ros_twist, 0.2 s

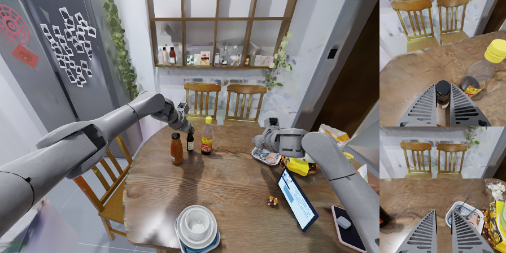R 679 -328 178, 79 -14 -60, -14 -99 4, 35. L 785 25 162, 60 -32 -73, -46 -89 2, 31. Base. Camera 50 27 671, 84 0 -54, 0 -100 0

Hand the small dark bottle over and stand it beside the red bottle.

right_twist: {linear: {x: 0.010, y: -0.051, z: -0.029}, angular: {x: 0.05, y: 0.07, z: -0.24}}
right_gripper: {position: 0.036}
left_twist: {linear: {x: 0.041, y: -0.007, z: -0.019}, angular: {x: 0.02, y: 0.04, z: 0.01}}
left_gripper: {position: 0.000}
cmd_vel: {linear: {x: 0.000, y: 0.000}, angular: {z: 0.00}}
